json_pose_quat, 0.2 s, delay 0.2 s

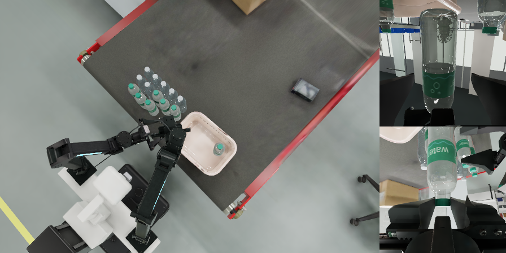R 479 28 371, 46 68 -57, -81 58 4, 27. L 436 58 262, 92 -38 -8, 38 92 0, 80. Camera 345 -237 1488, 16 16 -97, 71 -71 0
{"right": {"position": [0.479, 0.028, 0.371], "rotation": [0.403, -0.398, 0.792, 0.225], "gripper": 0.027}, "left": {"position": [0.436, 0.058, 0.262], "rotation": [0.666, 0.141, 0.720, -0.134], "gripper": 0.080}}

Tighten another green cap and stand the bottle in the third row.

{"right": {"position": [0.466, 0.038, 0.388], "rotation": [0.422, -0.426, 0.764, 0.239], "gripper": 0.000}, "left": {"position": [0.451, 0.049, 0.267], "rotation": [0.667, 0.151, 0.717, -0.138], "gripper": 0.081}}
